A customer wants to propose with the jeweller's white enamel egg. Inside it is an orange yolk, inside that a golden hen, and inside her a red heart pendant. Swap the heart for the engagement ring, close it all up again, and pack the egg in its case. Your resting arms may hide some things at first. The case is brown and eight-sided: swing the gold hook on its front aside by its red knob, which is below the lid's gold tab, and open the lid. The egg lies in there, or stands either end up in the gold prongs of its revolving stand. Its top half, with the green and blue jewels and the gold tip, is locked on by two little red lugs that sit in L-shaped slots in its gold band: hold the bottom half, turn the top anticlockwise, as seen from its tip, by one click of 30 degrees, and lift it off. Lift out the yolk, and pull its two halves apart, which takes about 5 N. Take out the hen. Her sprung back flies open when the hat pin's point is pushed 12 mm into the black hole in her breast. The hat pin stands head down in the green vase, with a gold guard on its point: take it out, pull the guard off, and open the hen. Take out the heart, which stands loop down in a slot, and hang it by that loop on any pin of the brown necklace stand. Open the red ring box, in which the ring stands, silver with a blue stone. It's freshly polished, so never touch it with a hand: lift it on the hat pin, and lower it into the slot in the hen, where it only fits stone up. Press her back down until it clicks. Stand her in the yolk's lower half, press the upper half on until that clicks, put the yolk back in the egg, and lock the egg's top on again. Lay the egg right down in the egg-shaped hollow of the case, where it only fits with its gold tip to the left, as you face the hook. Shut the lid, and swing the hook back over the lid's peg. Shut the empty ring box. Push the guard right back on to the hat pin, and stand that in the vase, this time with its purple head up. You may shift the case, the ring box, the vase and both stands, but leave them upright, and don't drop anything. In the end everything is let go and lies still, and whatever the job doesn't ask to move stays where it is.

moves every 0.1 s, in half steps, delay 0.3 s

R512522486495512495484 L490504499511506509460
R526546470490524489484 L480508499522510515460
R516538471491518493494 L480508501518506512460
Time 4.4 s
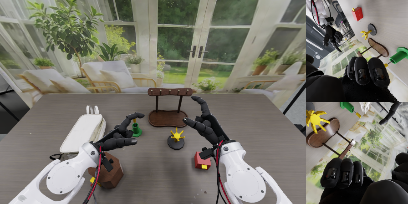C543 R530593329408499539461497408098e577590199 L488603315599498486514512598093e410588211

R516538471489518495500 L480506501518508512471
R526544468489524491500 L476508501524510515482
R518536473491516493500 L478506505518506512500
R516536471491518493500 L478506501516508512500
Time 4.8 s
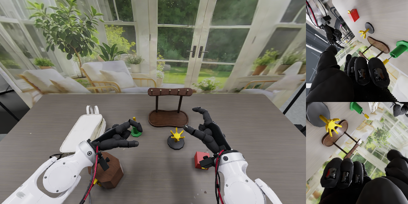C543 R534600325415507552448495415082e576589193 L485604314598508480520500598023e408587213

R524544468490526489500 L473504498525512517500
R512538472491516493500 L478504501518506512500
R514538472491516495500 L475504497518506510500
R526546468488524490500 L472506490524512515500
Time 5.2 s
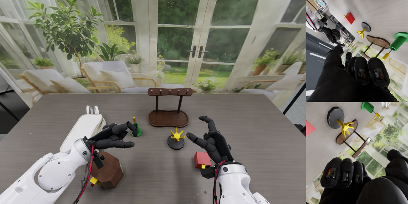C543 R540609319425517564434494425082e573589186 L481605314595522476528487595020e405585215

R514540474491518493500 L475504495518506512500
R512538474491518495500 L475502493518506512500
R524548468489526491500 L471506480524512515500
R514540474491518493500 L476504487516508510500
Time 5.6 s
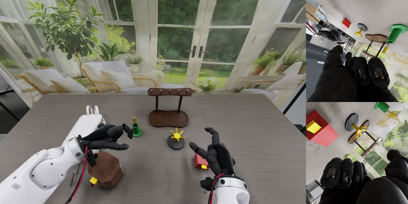C543 R544616314435525572425493434082e568588181 L476606313591532474534477591020e403584216

R514540474491516493500 L475506483516506510500e468476501
R526548468488524490500 L470506470524512515500e459468496
R516540473489518493500 L478506473516510514500
R514540474491518493500 L480506471516510512500
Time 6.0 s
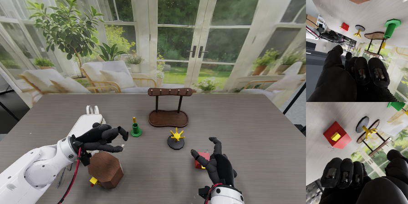C543 R548623309448532579416495446082e563588178 L472606310587543475541467585020e400582216

R526546468490524489500 L472506461524512515500
R514542474489518493500 L476504473518508510500e463466497
R516540473489518493500 L477504469518508510500e453454498
R526546470490526489500 L473510451523514517500
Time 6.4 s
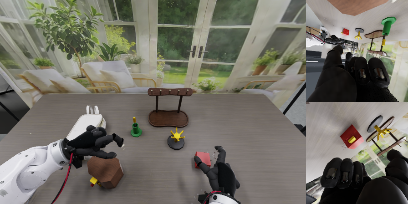C543 R553632303463541583408497460082e557588176 L466608303579556475552460575020e393577214

R517538477493518493500 L481508462516510512500
R503516492496506499500 L478506461516510510500
L471506450524512515500e458446488
L463510439527514518500e451432485
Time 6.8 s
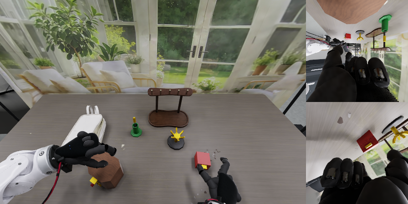C543 R556640298476549584404500473082e551588176 L462609296573564478560455566020e386569212

L464516430527518518500
L468516432527518518500
L467514436527516518500
L469514440527516518500
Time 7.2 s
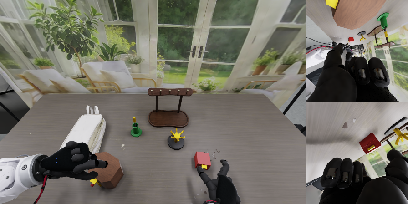C543 R557640298477549584404500473082e550588176 L456610285564576485571450550020e379559209

L470518442525516519500
L473518449525516519500
L475520453527518518500
L479522463527518518500
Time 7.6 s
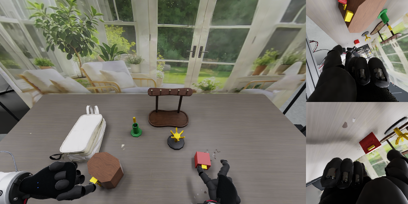C543 R557640298477549584404500473082e550588176 L449613274552585496581452532020e374547206

L479524469525516521500
L481526482525516521500
L484528490527518520500
L489530508527516518500
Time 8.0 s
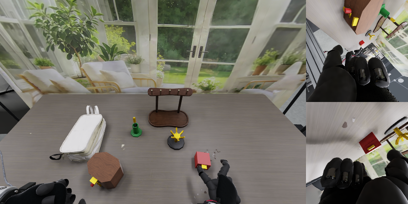C543 R557640298477549584404500473082e550588176 L444618267540591509590459513020e371538207

L492532515527514518500
L497534533527512518500
L498536543527514518500
L501532548524512515500
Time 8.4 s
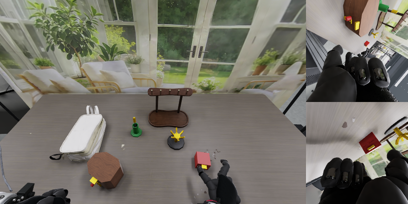C543 R557640298477549584404500473082e550588176 L442624267528593522596472495020e371539208

L502524544520508511500
L503520536516506510500
L502516526511504509500
L499514520511504507500
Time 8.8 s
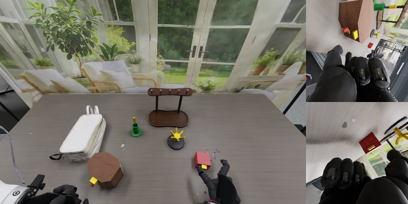C543 R557640298477549584404500473082e550588176 L441631275520591536597486482020e374548207

L498512514511504507500
L498512512509504507500
L500510512507504507500
L500510512509504505500
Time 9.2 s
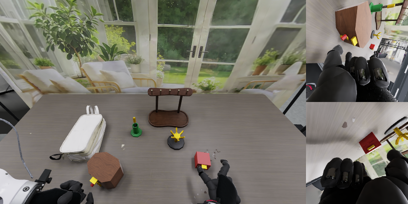C543 R557640298477549584404500473082e550588176 L441634279516589543597493478020e376552207

L498510512509502505500
L497510510507502505500
L499504506
hold
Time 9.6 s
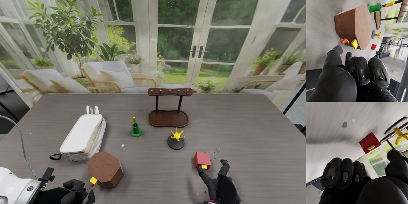C543 R557640298477549584404500473082e550588176 L441636281514587547597498475020e376554208

hold
hold
R496508517 L502512516500502500500
R491516534 L506522529500506500500
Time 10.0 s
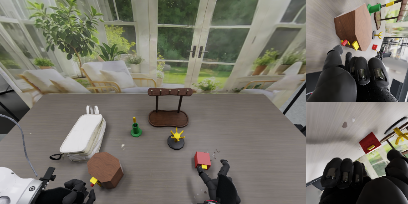C543 R557640298477549584404500473082e550589178 L441636282513587548597500474020e377556209

R489520540 L506526531
R489520538 L506526525
R492518531 L498514514
R492516527 L493500509
R496508517 L487498508
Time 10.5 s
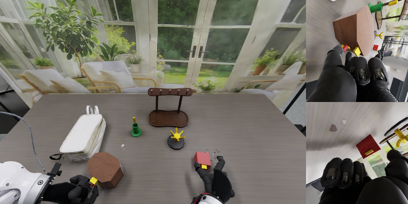C543 R555644305477549584404500473082e548591183 L442641287514587548596500472020e380561211

R499502506 L483502508
L483506510
L485508510
R500504500500500502495 L487510508
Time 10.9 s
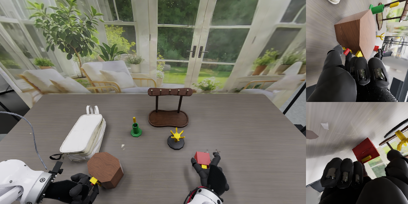C543 R554645308477549584404500473082e547592187 L440642288515587548596500471020e381562212

R500504500500500502495 L489510506
R500502500500500500492 L491512505
R498500500500500500492 L491514505
R498500500500500500492 L491514505
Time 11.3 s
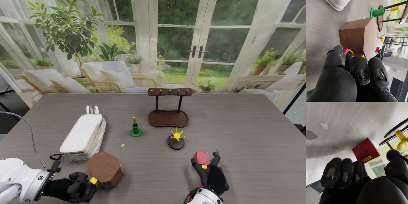C543 R554646308477549584404500474078e547592187 L437644290514586548596500472020e382563214

R500500500500500500492 L492516503
R500500500500500500492 L490494489498494502500
R500500500500500500492 L487474478496488503500
R500500500500500500492 L489476479498492502500
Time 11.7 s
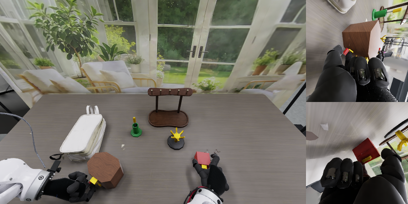C543 R554646308477549584404500474064e547592187 L436646290515586548596500472020e382563213

R500500500500500500492 L500480484497486505517e478460487
R500502500500500500495 L509476489493478505517e476458487
R500502500500500500495 L510476484493482505509
R500502500500500500506 L510480486494486503500
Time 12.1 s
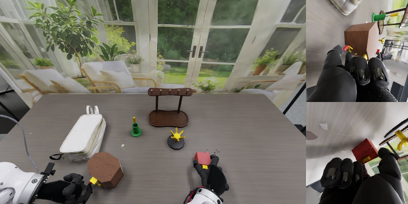C543 R554646308477549584404500474059e547592187 L434642288508587548598501482026e379558211

L507484491496488503500
L507486493496490503500
L505486493496490503500
L505484495496490503500
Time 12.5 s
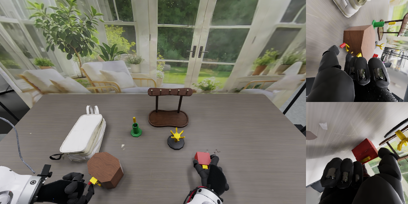C543 R554646308477548584404500474059e547592187 L436638286500589545600503493034e376552208

L505486495496490503500
L505492495
L503498495
hold
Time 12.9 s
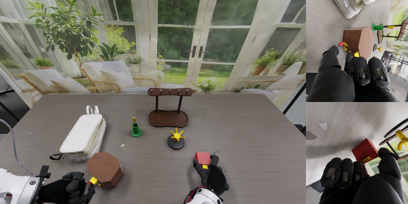C543 R554646308477548584404500474059e547592187 L436635286495590543600505501034e374549207

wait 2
R503500506498486500500 L505498509
R508500513498470500500 L511496521
R514500514498462498500 L513478522500496498500
R516500512497462496500 L510462517496492499500
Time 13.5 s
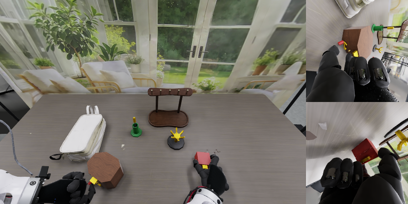C543 R554646309474548583404499470058e551592187 L437635286494591542600505502034e374548207

R514500512497464496500 L513446522494488499500
R512500514495464497500 L518442530492484499500
R512498516494462497500 L524444541494482499500
R512498516494462497500 L529446546494482499500
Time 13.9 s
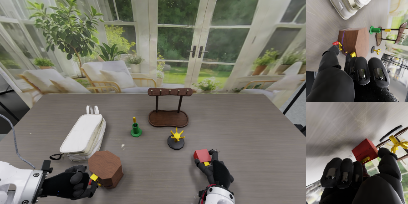C543 R556646312453550573416499446058e564591187 L439629289493592538600505508034e375550209

R513496518493464495500 L534452552494482497500
R513496520493464493506 L536456557494482497500
R513494520493464493500 L539468561493482495500
R511494521491464491500 L539476563493482495500
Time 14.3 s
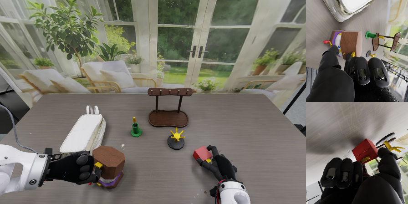C543 R557646315436553556433497426057e578588191 L444620297488595530598506521034e377554211

R509492521488466488500 L539488561493482495500e536544554
R507492519488468486500 L539494563493482495500e534532558
R504490518485472482500 L534506558492482497500
R504488518485476480500 L534510552491484495500
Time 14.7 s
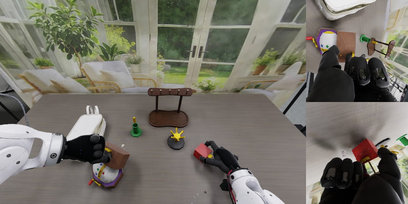C543 R559645319428560535453494412057e588584198 L451616309487597522594505533034e384565219

R502490512490484485500 L523508533495490495500e515504534
R499490510487490482500 L516508524497492496500e502490530
R495488509483490476500 L509514523496492501500
R491484507480492473500 L510510515
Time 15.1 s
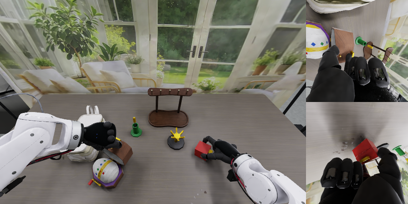C543 R560644322431570517467489406057e595581206 L457617318488598516590504543034e391571227

R489482508480496471500 L505504505
R487482508480496471500 Le484476512
R485484508480496471500 Le482472513
R485484508480498471500 L494502501
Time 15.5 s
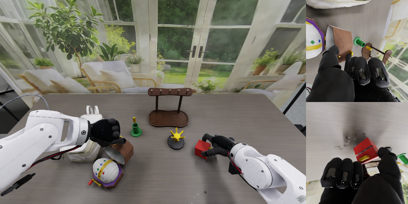C543 R560642323445584503467481408056e597579213 L458619321488598514589505546034e391570231

R483484508480498473500
R481486509480496473500
R479488511478496473500 Le487480510
R479490511478498471500 Le485476510
